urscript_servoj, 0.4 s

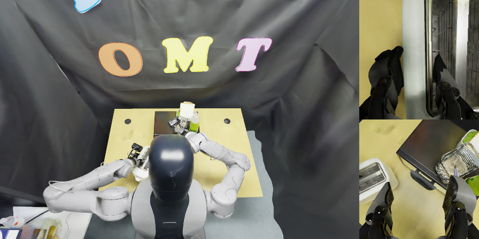R joints -21 -54 44 -129 -37 35 85, 422 -33 410, 63 46 -63, 61 -79 3, 74. L joints 53 -10 -26 -136 21 29 -31, 335 213 168, 54 -27 -80, -44 -90 1, 38. Camera -131 -19 1418, 53 -4 -84, -3 -100 3
servoj([-0.3694, -0.9502, 0.7598, -2.2477, -0.6475, 0.6042, 1.4793]) # right
rq_move(99) # right
servoj([0.9208, -0.1793, -0.4478, -2.3706, 0.3693, 0.5128, -0.5400]) # left
rq_move(175) # left

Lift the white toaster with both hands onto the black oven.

servoj([-0.2404, -1.1086, 0.5277, -2.1194, -0.7043, 0.7395, 1.4361]) # right
rq_move(109) # right
servoj([0.9363, -0.0987, -0.4854, -2.3329, 0.2161, 0.5996, -0.4401]) # left
rq_move(255) # left
